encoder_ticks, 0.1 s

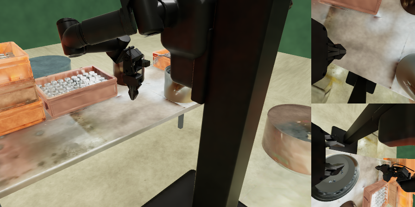R joints 100 -57 -60 -139 -19 -10 57, 130 -263 232, -6 70 -71, 100 9 0, 58. L joints -70 43 -99 -124 117 74 55, 226 135 119, 4 1 -100, -95 -30 -4, 0. Camera -621 765 669, 64 -59 -49, -68 -73 0
3187,1394,1364,470,1831,1934,2702,58,1252,2533,922,632,3375,2891,2676,0

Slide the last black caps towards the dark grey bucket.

done
